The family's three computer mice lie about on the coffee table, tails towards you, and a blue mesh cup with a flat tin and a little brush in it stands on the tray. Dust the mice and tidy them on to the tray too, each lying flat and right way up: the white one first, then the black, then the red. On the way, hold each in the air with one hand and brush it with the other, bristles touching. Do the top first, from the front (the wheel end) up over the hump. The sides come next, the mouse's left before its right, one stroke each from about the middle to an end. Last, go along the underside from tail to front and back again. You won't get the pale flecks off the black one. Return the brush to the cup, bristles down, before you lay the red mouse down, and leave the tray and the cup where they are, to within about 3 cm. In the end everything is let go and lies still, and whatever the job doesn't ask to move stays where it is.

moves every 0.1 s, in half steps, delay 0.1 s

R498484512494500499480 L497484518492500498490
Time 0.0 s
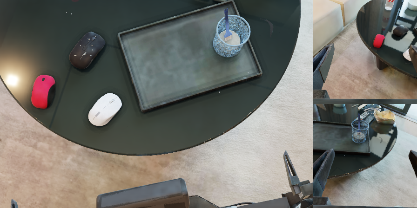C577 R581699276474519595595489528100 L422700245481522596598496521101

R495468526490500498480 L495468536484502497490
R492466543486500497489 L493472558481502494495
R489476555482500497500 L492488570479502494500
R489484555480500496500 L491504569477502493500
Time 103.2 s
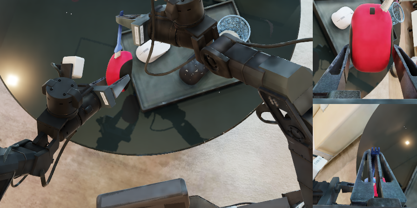C577 R484693340416539537554557562006 L482719317555549567577439482055

R507490503507506505495 L499514494442452434490
R512496500507506505495 L499514494442452434490
R511500494507506505495 L500516492439452435490
R510504492506504503495 L498520489462474466490
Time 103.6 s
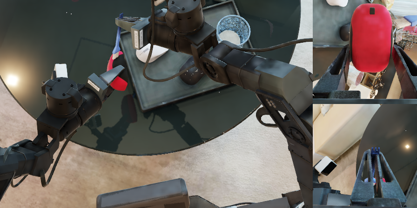C577 R483695340416535540554557562006 L482718317556548568524412542055

R508508491 L498518489487494495490
R507506497 L500516492
R505508497 L499514494
R505506497 L499512494
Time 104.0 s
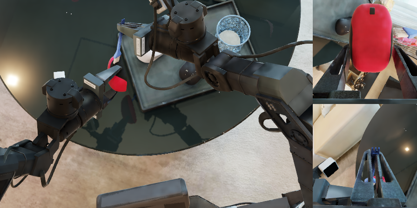C577 R484696338415533542553557563006 L482719316555549567512415552055

R503508494 L499512494
R503510494 L499510496
R503510494 L500506498
R504506499
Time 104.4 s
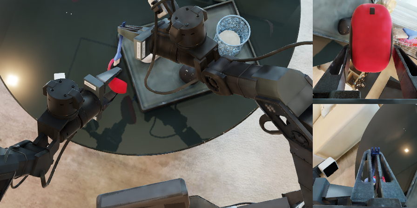C577 R484698337415532543553556563006 L482721316555550566513416553055

R502504500
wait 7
R501500504
R501500506
R501504515
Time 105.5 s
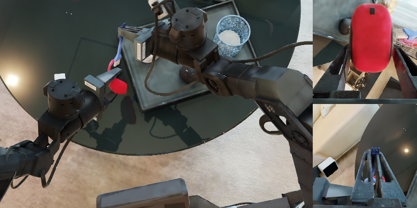C577 R484698337416532543553556563006 L482721316555551566513416553055

R500510520
R499516524
R501518527
R501518525
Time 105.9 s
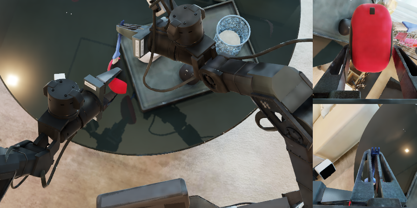C577 R483700339415532542553557563005 L482721316555551566513416553055

R502518523
R502518519
R503520517
R507496528
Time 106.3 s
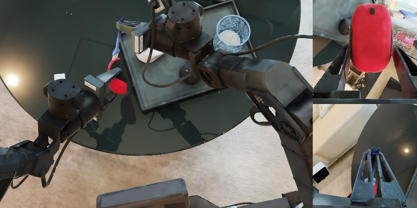C577 R483703342415532543553557563005 L482721316555551566513416553055

R511470539
R524468525493512507495 L498500502482484478490
R531472506483522513495 L498504500464468456490
R537484489479524512495 L499508496456464453490
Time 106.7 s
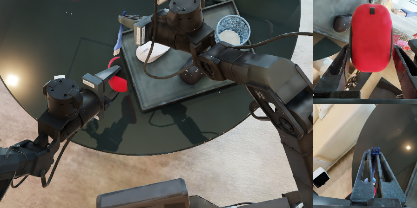C577 R485703345417535543555562556005 L482719316555549567498420560055

R538480485481524513495 L497512493456464453490
R539478479481524513495 L499512494456466453490
R538478475479524512495 L499512494456464453490
R534482474484522511495 L497514493459468459490
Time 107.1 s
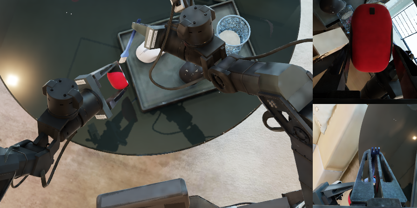C577 R492704341423539550558574533005 L482719317555548568453450573055

R527486477490518510495 L497514493467476469490
R521492478490512508495 L498514491472482474490
R517492487495510507495 L499512494479488482490
R503488493501506504495 L497512493489494494490
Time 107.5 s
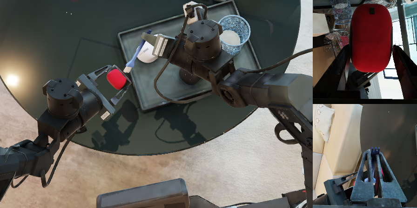C577 R497705335427541554558580517005 L482719317555549568432479570055

R493488495 L499512494
R489488496 L499512494
R490490498 L499512494
R487490495 L497512493
